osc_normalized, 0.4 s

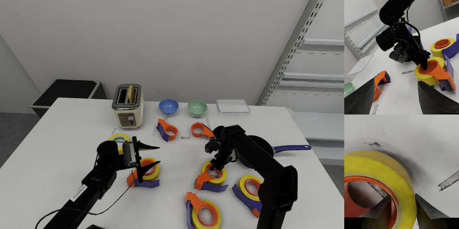R 325 -191 36, -10 2 -99, 69 -71 -9, 27. L 266 101 229, 33 -94 -11, -86 -25 -43, 49. Camera -65 38 802, 70 2 -72, 4 -100 2

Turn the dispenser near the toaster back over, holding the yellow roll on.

[-0.004, -0.001, -0.055, 0.004, 0.001, -0.003, 1.00, -0.004, 0.008, -0.001, -0.002, 0.048, 0.023, -0.11]
